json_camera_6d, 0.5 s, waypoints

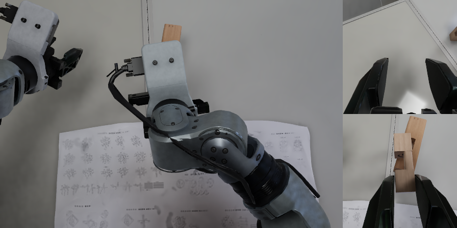R -9 -46 634, -8 -46 88, 99 -13 3, 19. L -162 -102 655, 34 -45 83, 90 42 -14, 42. Camera 708, 0 -31 -95
{"right": {"position": [-0.009, -0.046, 0.634], "rotation": [-0.099, -0.877, -0.471, 0.992, -0.127, 0.027], "gripper": 0.019}, "left": {"position": [-0.162, -0.102, 0.655], "rotation": [0.284, -0.787, -0.548, 0.898, 0.419, -0.136], "gripper": 0.042}}

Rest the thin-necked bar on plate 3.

{"right": {"position": [0.010, -0.049, 0.631], "rotation": [-0.017, -0.881, -0.472, 1.000, -0.024, 0.008], "gripper": 0.000}, "left": {"position": [-0.163, -0.102, 0.655], "rotation": [0.285, -0.787, -0.547, 0.898, 0.419, -0.135], "gripper": 0.042}}
